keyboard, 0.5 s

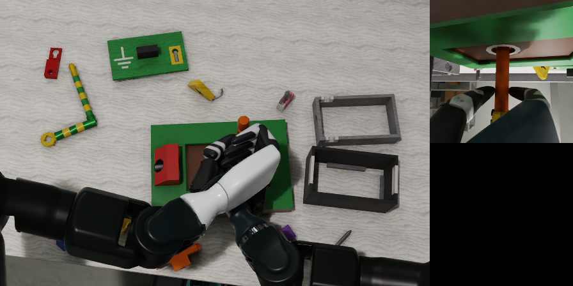R 41 917 301, 20 46 87, -98 1 22, 16, tips -7 75 199, 0 110 196, -12 80 139, -35 88 135, -57 99 133. L 41 815 300, -11 48 87, 99 -1 13, 17, tips -15 90 186, -7 159 172, 5 111 123, 28 117 119, 51 127 115. Camera 1006, 0 94 33, 100 0 0

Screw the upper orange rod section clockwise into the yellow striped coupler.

R> r1 w1 q17 x16 L> a3 f1 w3 e17 l2 x17
